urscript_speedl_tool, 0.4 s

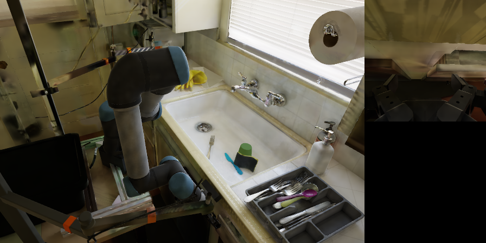R 123 883 569, 46 88 15, 45 -9 -89, 85. Camera 942, 0 58 81, 100 0 0

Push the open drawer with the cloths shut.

speedl(in_tool([-0.002, 0.000, -0.001, 0.00, -0.01, -0.01]), a=5)
rq_move(0)
